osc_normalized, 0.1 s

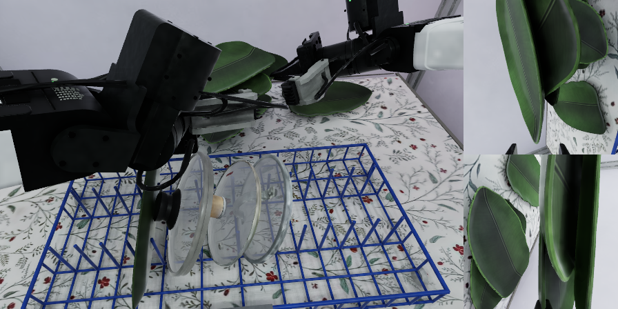R 530 -115 181, 38 83 -41, 27 33 91, 2. L 393 56 229, 90 -4 -44, -44 0 -90, 31. Camera 37 -11 486, 69 -1 -73, -6 -100 -3

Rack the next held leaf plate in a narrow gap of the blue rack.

[0.000, 0.000, 0.000, 0.000, 0.000, 0.000, 1.00, 0.029, 0.004, -0.017, 0.000, 0.000, 0.000, 0.35]
